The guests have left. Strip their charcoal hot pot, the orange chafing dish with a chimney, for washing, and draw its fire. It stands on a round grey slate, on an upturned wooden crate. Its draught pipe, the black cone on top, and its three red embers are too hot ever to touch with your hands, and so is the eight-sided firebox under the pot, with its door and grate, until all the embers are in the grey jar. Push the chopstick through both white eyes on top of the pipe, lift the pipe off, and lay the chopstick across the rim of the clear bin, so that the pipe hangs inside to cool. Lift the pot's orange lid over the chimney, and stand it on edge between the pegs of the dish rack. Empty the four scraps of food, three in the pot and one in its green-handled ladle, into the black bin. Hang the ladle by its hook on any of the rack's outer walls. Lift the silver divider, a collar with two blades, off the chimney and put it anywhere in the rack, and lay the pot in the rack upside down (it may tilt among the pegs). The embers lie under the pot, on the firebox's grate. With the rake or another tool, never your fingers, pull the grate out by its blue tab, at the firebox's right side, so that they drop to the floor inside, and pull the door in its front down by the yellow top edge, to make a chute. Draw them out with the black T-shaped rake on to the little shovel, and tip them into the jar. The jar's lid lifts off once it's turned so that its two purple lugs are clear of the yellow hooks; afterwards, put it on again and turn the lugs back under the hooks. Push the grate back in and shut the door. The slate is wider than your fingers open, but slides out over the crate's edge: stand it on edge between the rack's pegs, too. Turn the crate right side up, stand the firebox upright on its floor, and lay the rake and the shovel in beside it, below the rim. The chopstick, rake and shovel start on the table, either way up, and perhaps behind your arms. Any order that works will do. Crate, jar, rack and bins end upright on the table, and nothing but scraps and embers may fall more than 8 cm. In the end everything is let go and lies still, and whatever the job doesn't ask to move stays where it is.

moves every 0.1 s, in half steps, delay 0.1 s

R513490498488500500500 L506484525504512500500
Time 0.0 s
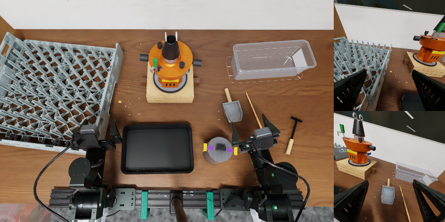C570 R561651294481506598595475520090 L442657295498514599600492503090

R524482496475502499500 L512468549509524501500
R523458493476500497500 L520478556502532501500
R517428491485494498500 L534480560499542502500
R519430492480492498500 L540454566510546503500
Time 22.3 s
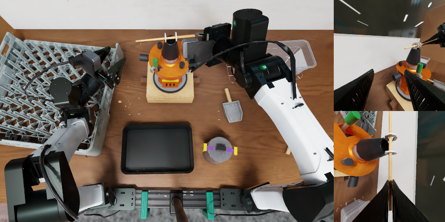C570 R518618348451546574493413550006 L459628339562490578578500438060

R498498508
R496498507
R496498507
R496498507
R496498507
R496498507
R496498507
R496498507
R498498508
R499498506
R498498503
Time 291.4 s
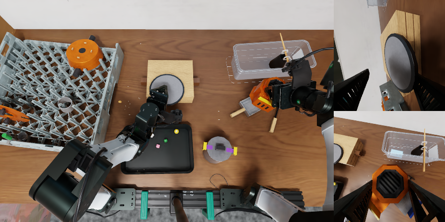C570 R586646319485577562597500523068 L494674326532540586487592462079

L499520502495500504500
L500520500495500504500
L499520502495500504500
L497520501495500504500
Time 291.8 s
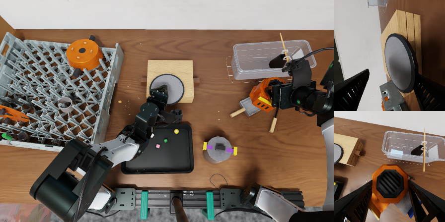C570 R586646319485577562597500523068 L494674326532540586487592462079

L498516499
L498512499
L498508499
L499506497
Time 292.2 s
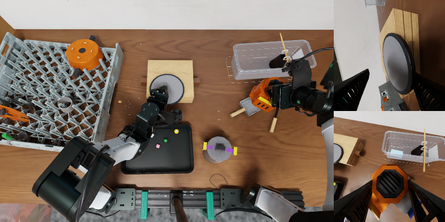C570 R586646319485577562597500523068 L494676326532541585486591461079

hold
hold
L500500500500500500460
L500500500500500500460
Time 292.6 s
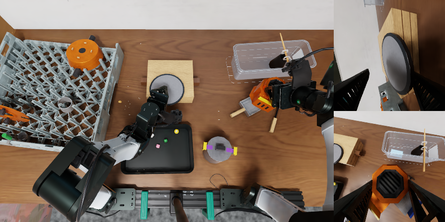C570 R586646319485577562597500523068 L494676326532542585485591461068

L500498500500500500460
L500496500500500500460
L500492500502500501472
L497502493496500502488
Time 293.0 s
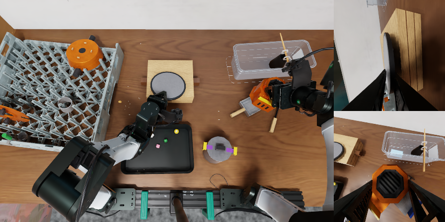C570 R586646319485577562597500523068 L495673328532538587487592464010

L491528483490500505493
L491522483491500507493
L491522483491500507493
L491520483492500505493
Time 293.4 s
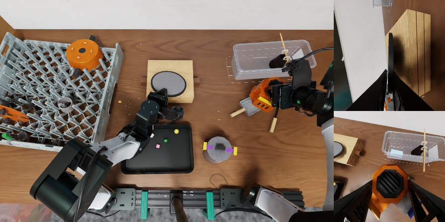C570 R586646319485577562597500523068 L495671328532536587488593466008

L491496483492500505493
L491470483492500505493
L487434483495498501493
L487406487497498498493
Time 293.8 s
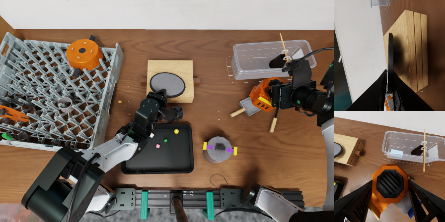C570 R586646319485577562597500523068 L494669327531542585485591461008

L469406493499484486493
L452408502503470472493
L437422500498460464493
L426436495495454462493
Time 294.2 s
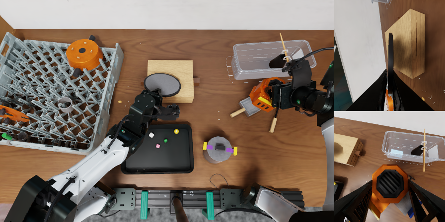C570 R586646319485577562597500523068 L488661323526549583489587452008

L424434494496452460493
L424430494497452458493
L429430495497452458493
L431432494497454458493
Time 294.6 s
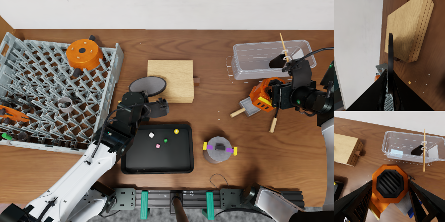C570 R586646319485577562597500523068 L476658320515555582513581443008

L434434493497456458493
L434436493497458458493
L437436492497458458493
L440438492496460460493
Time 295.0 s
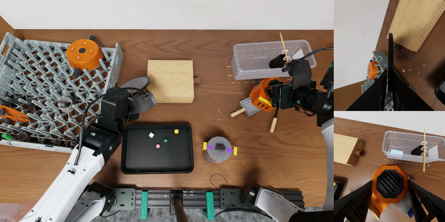C570 R586646319485577562597500523068 L463653318504562579538572442008

L441440490498460461493
L441440490498460461493
L442448491495460462493
L442454496494460464493
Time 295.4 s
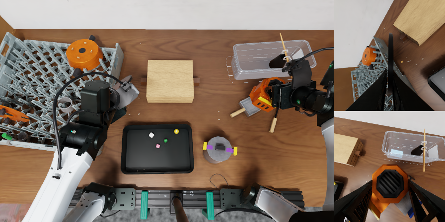C570 R586646319485577562597500523068 L451649315497569572561558446008

L442456496494460464493
L443460494493462465493
L444460492493462465493
L443456494492462467493
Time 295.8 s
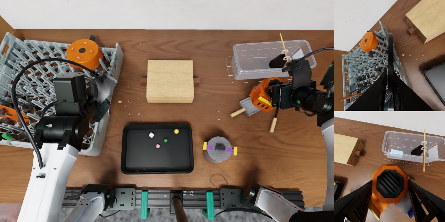C570 R586646319485577562597500523068 L440645312492577563580543458007

L443456494492462467493
L443458494493462468493
L445460495495464469493
L448464494495464469493
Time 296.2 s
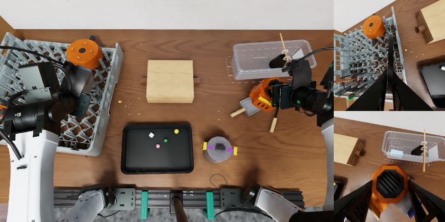C570 R586646319485577562597500523068 L428640309491584553593526475007

L469472500499476478493
L486498503502486485493
L496516502503492490493
L496528500502494492493
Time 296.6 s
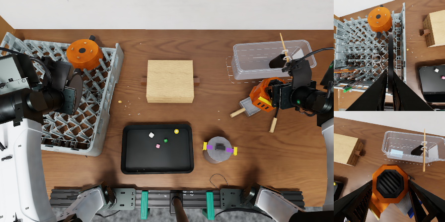C570 R586646319485577562597500523068 L422638308493587549598515487007

L495536497500494493493
L497534493497494493493
L499526495499496495493
L499524497500496496493
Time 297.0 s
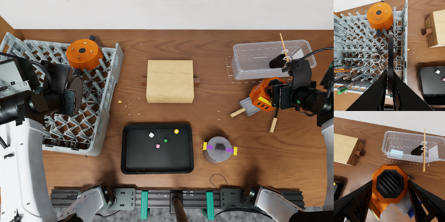C570 R586646319485577562597500523068 L421642308494587548599513489007

L499520497
L499506502504498498493
L499494506504500500493
L499494506
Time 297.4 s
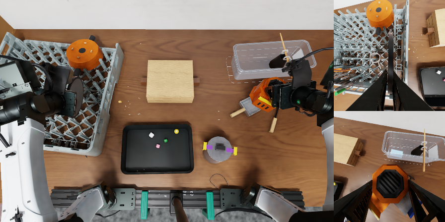C570 R586646319485577562597500523068 L420644308494587548599512490007

L501494505
L501494505
L500494504
L501494505
L501494505
L500494504
L501496503
L502496501
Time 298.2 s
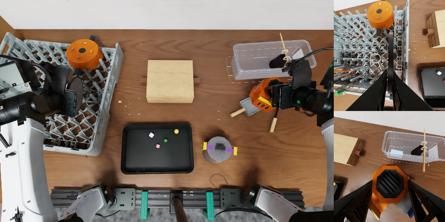C570 R586646319485577562597500523068 L420644309494587549599513490007

hold
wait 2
L501524498502502501493
L499550497503504502493
L501580487
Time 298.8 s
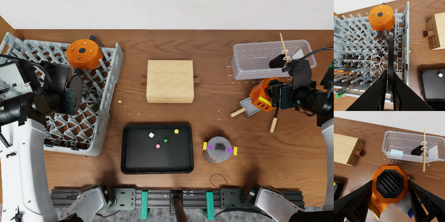C570 R586646319485577562597500523068 L420644310493585552599514490007

L502586480494504499493
L500568481495502501493
L500554484
L499546486
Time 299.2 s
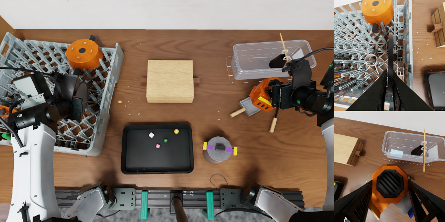C570 R586646319485577562597500523068 L420656309494585552598513489007

L498542487496502500493
L498540487494502499493
L500528488
L500530488494502499493
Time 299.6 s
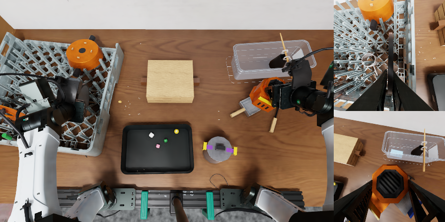C570 R586646319485577562597500523068 L420660309494585552598514489007

L502532489493502500493
L502536489493502500493
L500538488493502500493
L500540488491500499493
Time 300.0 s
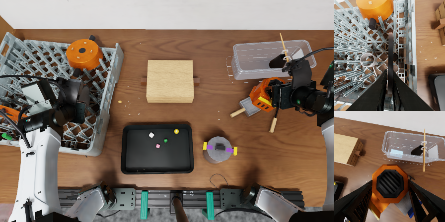C570 R586646319485577562597500523068 L420662309494585553598514489007

L500534488492500498493
L500528488492498498493
L500524488492498498493
L500524488494498499493
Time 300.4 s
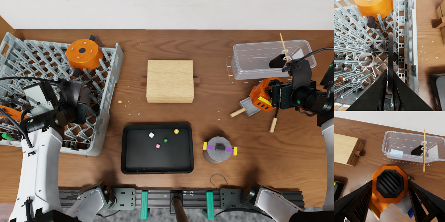C570 R586646319485577562597500523068 L420664309494585553598514489007

L499524490494498499493
L500524488492498498493
L501516491494498499493
L499512495
L499508495
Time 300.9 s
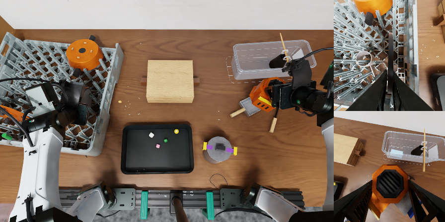C570 R586646319485577562597500523068 L420666308495586551598513488007

L499506495
L499504497
hold
hold
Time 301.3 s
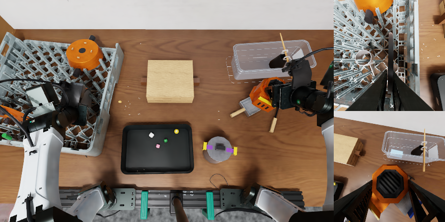C570 R586646319485577562597500523068 L420667308494586550599513489007

hold
hold
L500500500500500500538
L500500500500500500538
L500500500500500500523
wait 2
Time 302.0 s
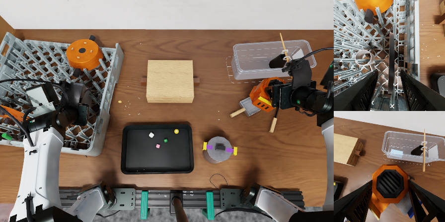C570 R586646319485577562597500523068 L420667308494586550599513489044

hold
L501464487502502501500
L504430474505502503500
L502388473511502504500
L500360481518502509500
L521388512513502505500
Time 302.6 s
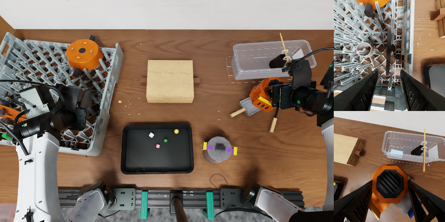C570 R586646319485577562597500523068 L421660301495589546599510490044

L541424541505500503500
L554464562501498498500
L551490570499492497500
L546500572501488498500
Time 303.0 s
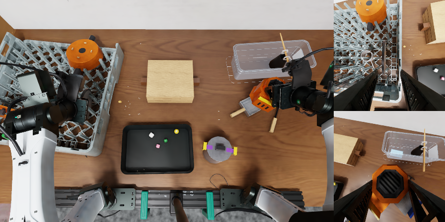C570 R586646319485577562597500523068 L428650306497588547599510488044

L529490557505488499500
L531488558505490499500
L538488565505490499500
L551494578505492499500
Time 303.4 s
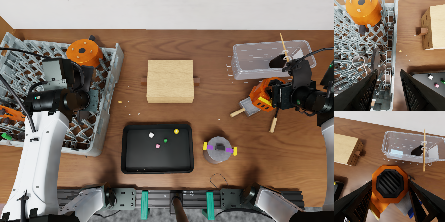C570 R586646319485577562597500523068 L435653314497590544599508491044

L536494557505492499500
L534492556505492499500
L541490564505492499500
L553496579505494496500
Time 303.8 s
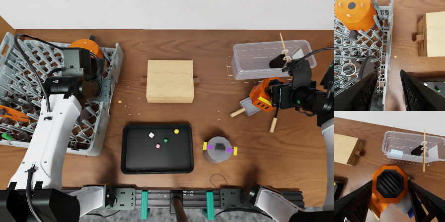C570 R586646319485577562597500523068 L441656322497591542600506494044

L539494559505494499500
L539496556504494498500
L545492564504494498500
L556500573502494497500
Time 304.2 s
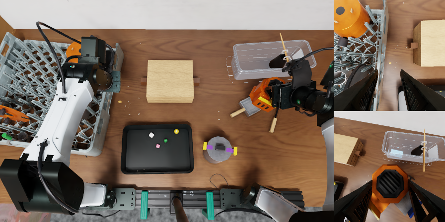C570 R586646319485577562597500523068 L448659331498591540600504496044

L560508571499494497500
L561508569499494497500
L558504570500494496500
L542498551502494497500
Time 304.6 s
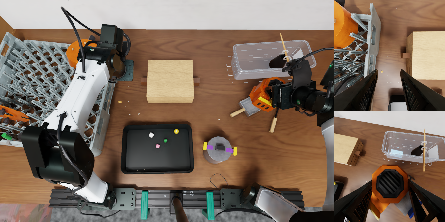C570 R586646319485577562597500523068 L457662342500593538600501497044

L527512533
L518522520
L516530519502500501500
L515540509
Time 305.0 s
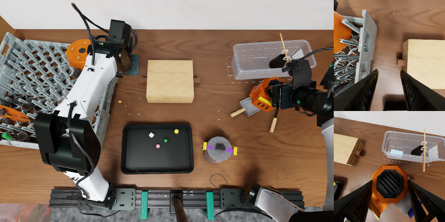C570 R586646319485577562597500523068 L461665348501592539600499500044

L513542505
L514536504
L513528505
L512526503
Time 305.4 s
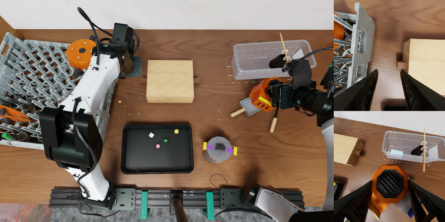C570 R586646319485577562597500523068 L462669349501593538600499500044

L512526503499502502500
L511522502
L508514502
L503508502498504499500
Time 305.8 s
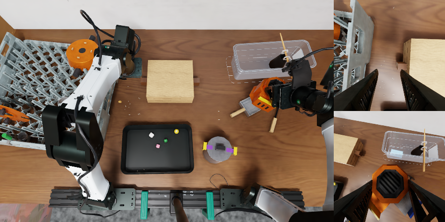C570 R586646319485577562597500523068 L462672349501593538600499501044

L503506502
L505506503
L508506502
L508506502
L508506502
L508506502
L506506501
L505502503
L503500502
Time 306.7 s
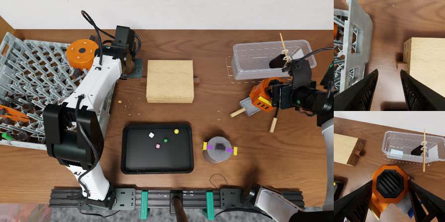C570 R586646319485577562597500523068 L462673349501593537600499500044

hold
hold
hold
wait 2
L496520502500500500467
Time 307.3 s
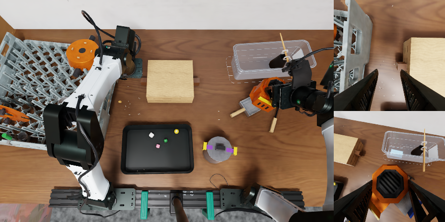C570 R586646319485577562597500523068 L462673349502593537600499499044

L493544503500500500467
L491566495497500501485
L490580485492502502500
L492572486492502502500
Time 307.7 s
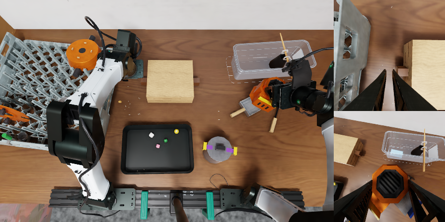C570 R586646319485577562597500523068 L463678351502592540600498498012

L496562488
L500554488
L504552489
L515534490497498501500
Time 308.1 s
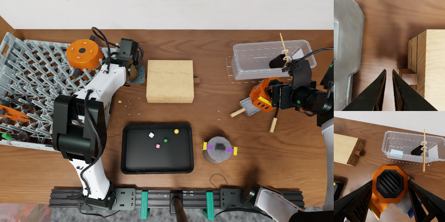C570 R586646319485577562597500523068 L463688351502592539600498497012

L520518493
L531504495
L537500497
L536498498
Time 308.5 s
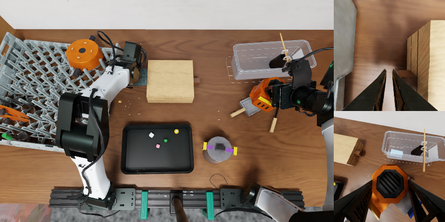C570 R586646319485577562597500523068 L465691350502592538600499497012

L542498500
L543498498
L540498499
L532498498
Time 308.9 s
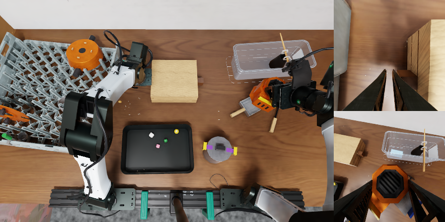C570 R586646319485577562597500523068 L470691351501592539600500497011

L527498498
L510472499501496498500
L496448502
L502420504
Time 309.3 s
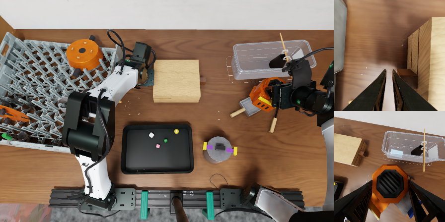C570 R586646319485577562597500523068 L471691349501593537600500498011

L511392509509498496500
L521384508510496492500
L526380507510492487500
L523408509504480481500
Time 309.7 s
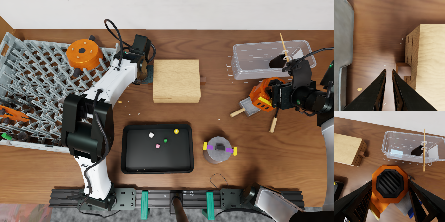C570 R586646319485577562597500523068 L471682348500595532600500499011

L514440508496468476500
L509460505489458475500
L507478504484454472500
L505492503480452472500
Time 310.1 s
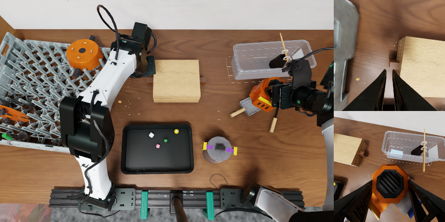C570 R586646319485577562597500523068 L475673349505596529599491511011

L503494502479450473500
L504488505480450474500
L505486503481450473500
L505486503481450473500
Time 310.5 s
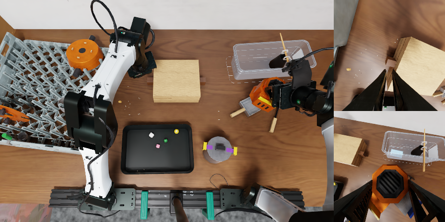C570 R586646319485577562597500523068 L476674348511598519593483534011

L504488500479450473500
L506488501479450473500
L508488502479450473500
L506488501477450472500
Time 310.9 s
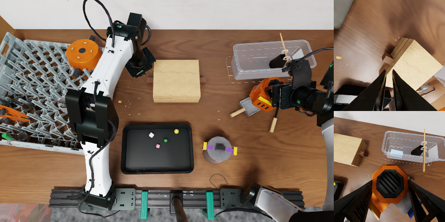C570 R586646319485577562597500523068 L477673348519597511580478556011

L507488500477452472500
L507488500476452474500
L507488500476452474500
L507488500476452474500
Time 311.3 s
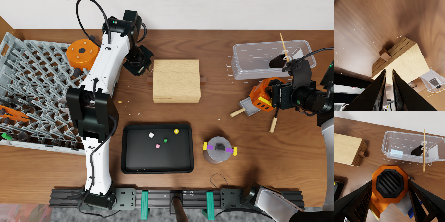C570 R586646319485577562597500523068 L478672348529595505563476574011

L505488499474450473500
L507490497473450472500
L507492497472450474500
L509490496473452472500
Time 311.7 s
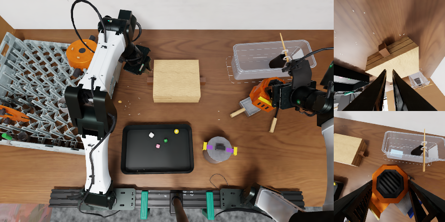C570 R586646319485577562597500523068 L479671348540592503542479588011

L509488496473452472500
L507488492472452474500
L507486492472452474500
L505494491477460477500
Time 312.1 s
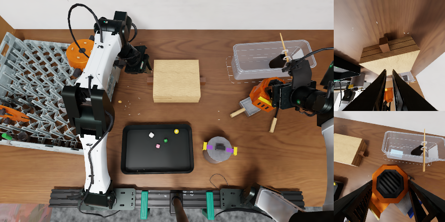C570 R586646319485577562597500523068 L481671349550586502520487597011

L504496493483470483500
L501492491488478486500
L501486494493482489500
L498486492493484491500
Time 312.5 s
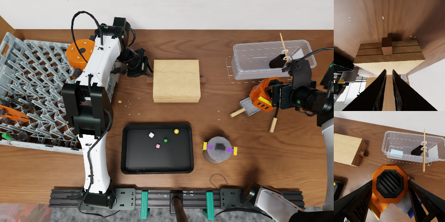C570 R586646319485577562597500523068 L482676348556583501506495600011

L498482492496488495500
L500478493498492496500
L500478496499494497500
L500476496
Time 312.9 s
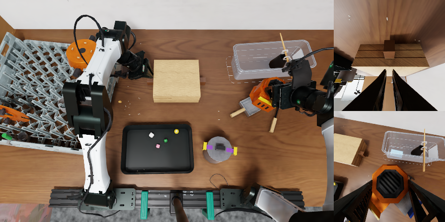C570 R586646319485577562597500523068 L482678348557582500503498600011

L500476496
L499476495
L499476495
L499476495
L500476493
L500474496
